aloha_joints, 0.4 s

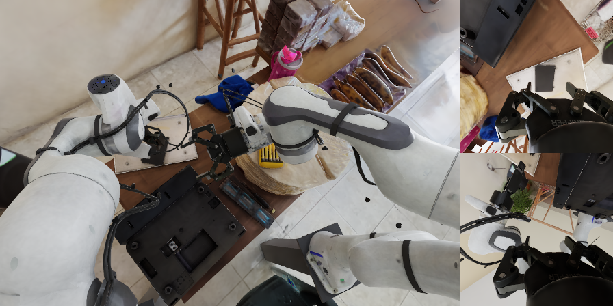R joints -8 -5 38 -135 94 121 -152, 406 63 332, -4 94 -34, -90 -18 -40, 88. L joints -36 23 18 -111 -16 130 17, 573 174 132, -6 -8 -100, 44 89 -9, 88. Camera 224 100 914, 28 -25 -93, -32 -93 15
[-0.629, 0.396, 0.320, -1.937, -0.275, 2.270, 0.298, 0.99, -0.146, -0.092, 0.670, -2.351, 1.634, 2.117, -2.653, 1.00]

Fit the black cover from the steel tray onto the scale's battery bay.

[-0.646, 0.566, 0.302, -1.836, -0.222, 2.374, 0.214, 0.99, -0.146, -0.092, 0.670, -2.351, 1.634, 2.117, -2.653, 1.00]
